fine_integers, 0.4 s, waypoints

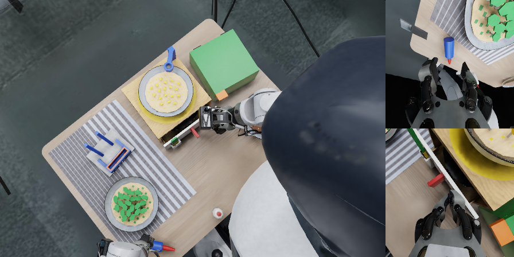R 327 -53 61, 42 56 -71, 79 -61 -1, 0. L 142 342 94, -7 -9 -99, 63 -78 3, 51. Camera 176 135 1134, 15 -13 -98, -65 -76 0
32678,-5256,6068,-23611,-11477,-9605,0,14229,34224,9412,29010,10208,-1544,5103

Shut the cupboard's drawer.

34489,-5446,6300,-23625,-11439,-9700,0,14348,34357,9430,29162,10233,-1470,5240
